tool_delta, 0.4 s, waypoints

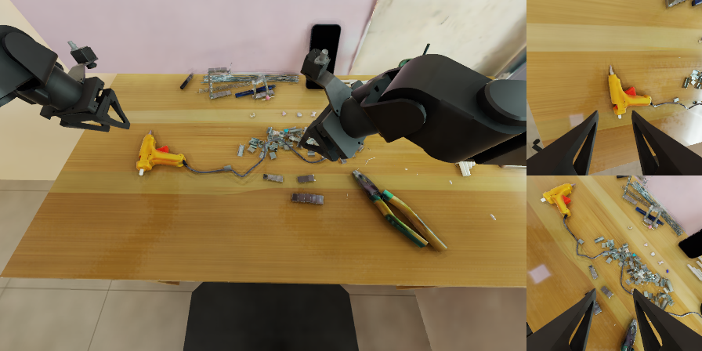R 91 290 257, -41 81 42, 62 -9 78, 54. L -309 327 312, 21 96 18, 98 -21 -4, 48. Base. Camera 431, 0 86 50, 100 0 0

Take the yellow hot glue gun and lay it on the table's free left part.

done
